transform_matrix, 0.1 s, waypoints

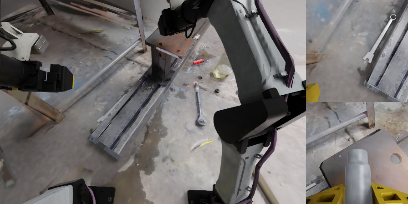R 519 -44 340, 65 40 -65, 51 -86 -2, 23. L 273 276 322, 48 1 -88, 1 -100 -1, 94. Camera 57 -12 577, 53 3 -84, 3 -100 -1
right matrix: 0.567 0.506 0.650 0.519 0.311 -0.862 0.401 -0.044 0.763 -0.025 -0.646 0.340; gripper: 0.023
left matrix: 0.878 0.008 0.479 0.273 0.003 -1.000 0.012 0.276 0.479 -0.009 -0.878 0.322; gripper: 0.094

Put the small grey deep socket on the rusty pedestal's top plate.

right matrix: 0.566 0.524 0.636 0.533 0.315 -0.851 0.420 -0.021 0.762 -0.037 -0.647 0.328; gripper: 0.000
